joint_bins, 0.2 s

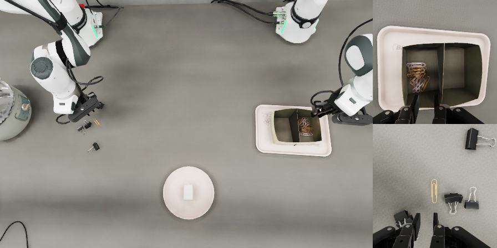R joints -8 10 18 -150 -8 160 -23, 420 -429 54, 0 0 -100, 66 -75 -1, 23. L joints -9 3 10 -140 -20 141 17, 482 498 142, 0 -21 -98, 0 -98 21, 27. Camera 835 42 1035, -34 -4 -94, -1 100 -4

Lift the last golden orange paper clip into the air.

129 132 127 132 125 128 130 65 128 128 128 128 128 128 128 74
